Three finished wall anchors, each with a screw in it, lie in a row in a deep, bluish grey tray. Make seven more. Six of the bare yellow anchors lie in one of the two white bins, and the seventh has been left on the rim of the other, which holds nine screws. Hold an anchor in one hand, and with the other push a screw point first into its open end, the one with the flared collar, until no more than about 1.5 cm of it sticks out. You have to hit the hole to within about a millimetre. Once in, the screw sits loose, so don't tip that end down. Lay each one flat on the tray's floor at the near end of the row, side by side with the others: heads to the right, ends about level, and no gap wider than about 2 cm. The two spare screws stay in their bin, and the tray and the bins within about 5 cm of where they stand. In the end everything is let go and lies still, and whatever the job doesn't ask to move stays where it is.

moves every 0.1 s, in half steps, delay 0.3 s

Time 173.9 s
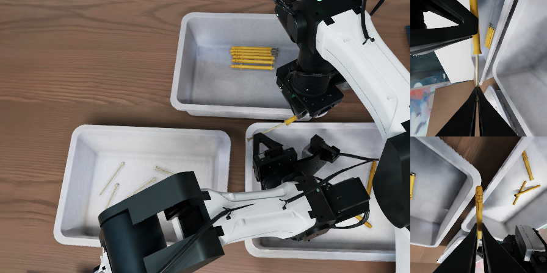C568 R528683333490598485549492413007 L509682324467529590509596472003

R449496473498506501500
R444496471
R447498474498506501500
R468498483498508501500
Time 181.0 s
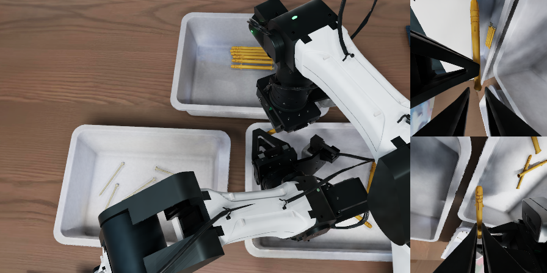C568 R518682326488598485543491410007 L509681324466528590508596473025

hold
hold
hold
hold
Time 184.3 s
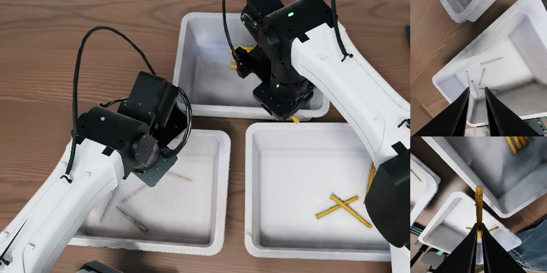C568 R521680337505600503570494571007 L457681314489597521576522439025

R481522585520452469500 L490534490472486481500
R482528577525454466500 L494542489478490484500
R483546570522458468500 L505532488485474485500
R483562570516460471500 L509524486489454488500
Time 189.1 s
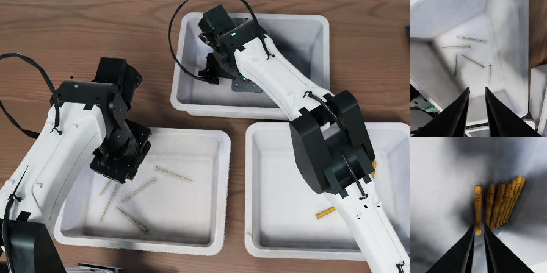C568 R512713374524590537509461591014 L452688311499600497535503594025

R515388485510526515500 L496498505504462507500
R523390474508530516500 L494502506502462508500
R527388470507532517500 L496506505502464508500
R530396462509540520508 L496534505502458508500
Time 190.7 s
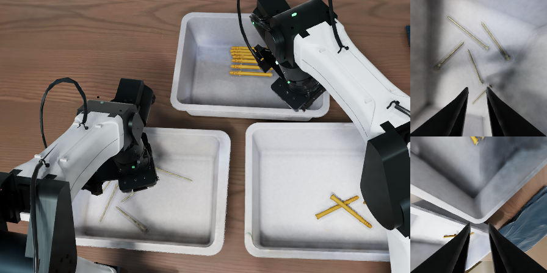C568 R537687341525597508579475557029 L452705311495600495475503597030

R539484428508554523500 L497498504
R537484428508554523500
R536486427509554522500
R536488427509554522500
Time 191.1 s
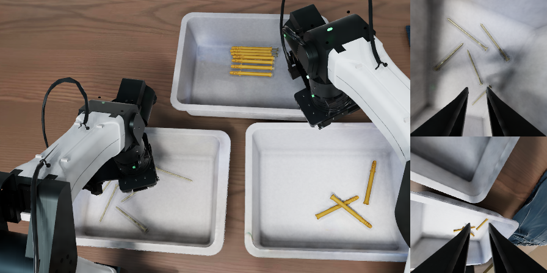C568 R546686330519598504593481532029 L451705311493600496476503597030

R538490426509554520500
R539504428510554519500
R537518428510552519500
R531540434509546518500
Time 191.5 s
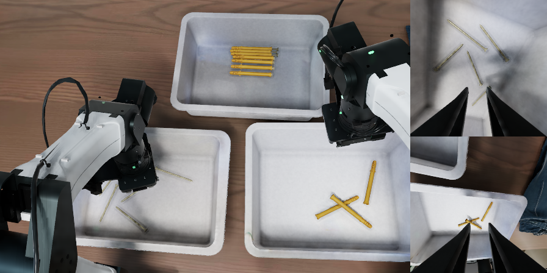C568 R553685319512599503599488504029 L451705311493600496476503597030

R523554445507538514500
R516558453506530511500
R508540464503522510500
R504532473505514509500
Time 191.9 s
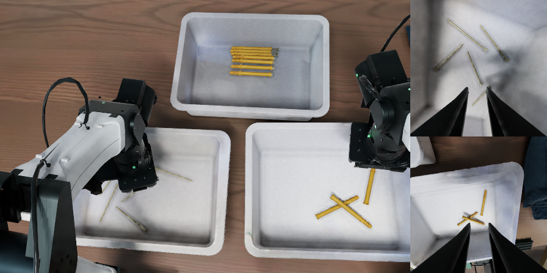C568 R560690310508600506597494479029 L451705311493600496476503597030

R501530484506508508500
R500532482503506505500
R498530483501504506500
R497526486503504505500
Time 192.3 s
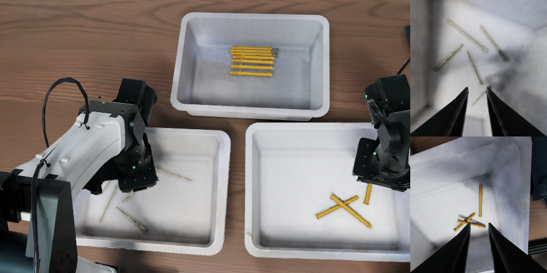C568 R562698307506600507595497469029 L451705311493600496476503597030

R499524485
R498522483
R497522486
R495522487
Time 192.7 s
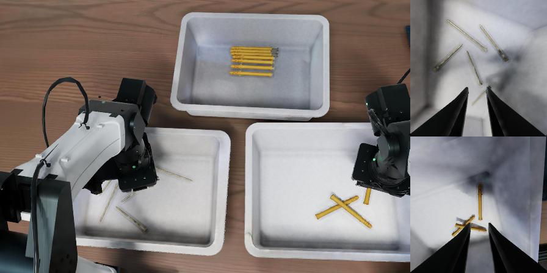C568 R562701306505600508594498467029 L451705311493600496476502597030

R495522487
R497518486
R497514486
R495512487
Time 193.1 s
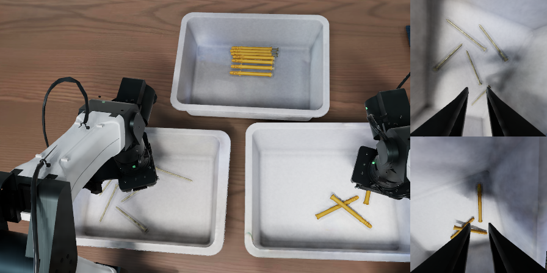C568 R563703306505599509594498467029 L451705311493600496476502597030

R495512487
R497512486
R496506488
R498500496
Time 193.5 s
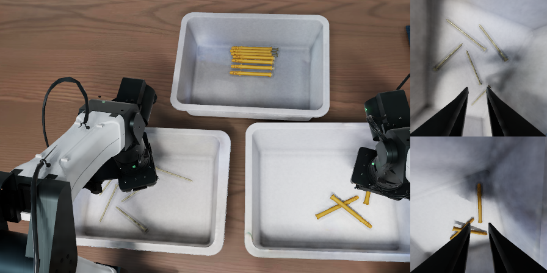C568 R563704306505600508594498467029 L451705311493600496476502597030

hold
hold
hold
hold
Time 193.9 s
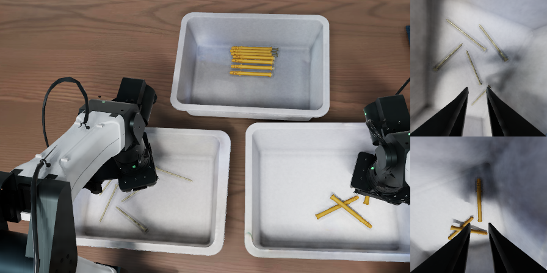C568 R562706304504600507594499467029 L451705311493600496476502597030

hold
hold
hold
hold
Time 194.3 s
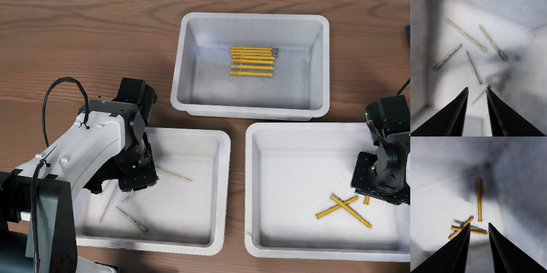C568 R562705304504600508594499467029 L451705311493600496476502597030

R498508501500498500494 L499508498
R498516501500496500494 L501516497
R496528497 L500530496
R497538495496494500500 L498540488
R498534492493496499500 L497538477494502501500
R497534490490496498500 L496536471491500500500
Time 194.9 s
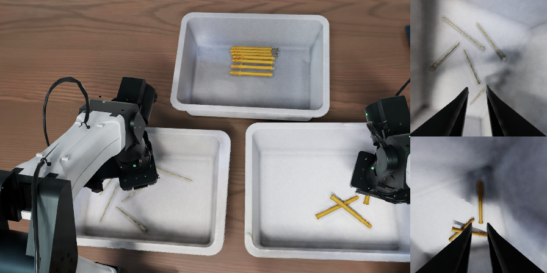C568 R562706305503599511595500467024 L452706313493600499476499597030

R498532492493498499500 L496534475494500501500
R498532492495498498500 L496534475494500501500
R499530489493498499500 L495532473491500500500
R497524490493498499500 L496526475491500500500
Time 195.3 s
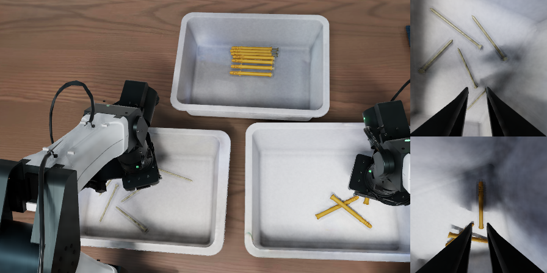C568 R562711306503599510595500468024 L452710314494600500476499597030

R497524490493498499500 L497526477494500501500
R498526492493498499500 L496528475494500501500
R498526492493498499500 L495528473494500501500
R497520490493498499500 L497524472491500500500
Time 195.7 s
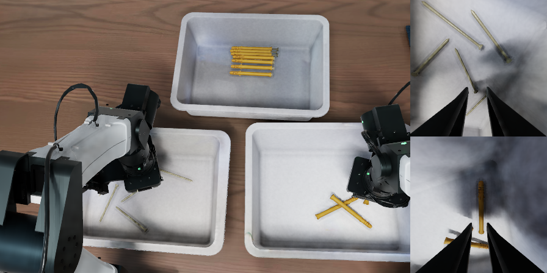C568 R562713305503599510595500468024 L452713314494600499476499597030

R497514490 L496518475491500500500
R498512492 L497514477494500501500
R498512492 L497512477
R496512493 L497510477
